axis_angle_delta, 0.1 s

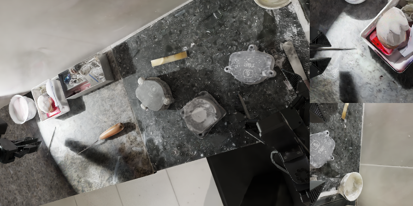R 279 -216 165, 83 14 -54, 16 -99 -2, 103. L 339 648 90, 0 0 -100, -71 -70 0, 21. Camera 246 -295 851, 9 45 -89, -31 -83 -46

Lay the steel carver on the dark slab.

left position: -0.3 1.1 -1.2; rotation: 0.06 -0.05 1.00 0.5
